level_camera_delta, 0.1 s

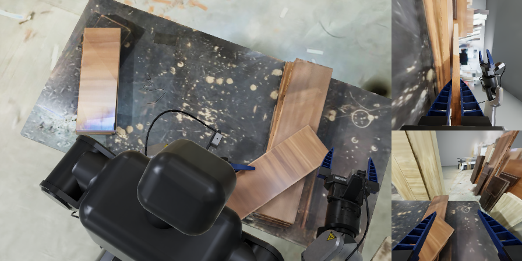R 437 1340 316, 28 27 92, 96 1 -29, 102. L 171 1498 312, 100 2 -7, 2 -100 0, 17. Camera 1588, 0 96 28, 100 0 0

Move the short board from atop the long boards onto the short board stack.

L502476498500501498483
